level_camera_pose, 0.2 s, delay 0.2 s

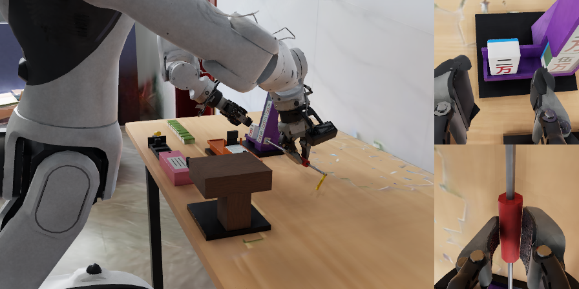R 216 392 1082, 25 97 3, -90 25 -36, 18. L 86 354 1331, 77 60 20, 29 -6 -95, 49. Camera 442, 0 31 95, 100 0 0
R554598521525597503410525464018 L521588583577560520529494405049

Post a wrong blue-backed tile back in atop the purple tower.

R554598521525597503410525464005 L525590583574561530537500407050
